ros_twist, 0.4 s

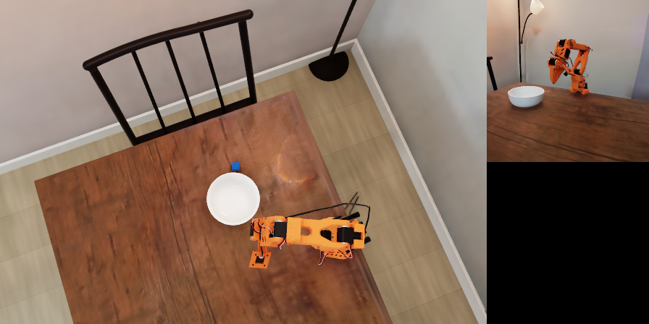R 182 -89 108, 27 -14 -95, -86 42 -30, 0. Camera 229 -25 1198, -8 -20 -98, -93 36 0

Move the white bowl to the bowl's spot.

twist: {linear: {x: -0.020, y: -0.037, z: 0.010}, angular: {x: 0.03, y: 0.05, z: -0.13}}
gripper: {position: 0.015}
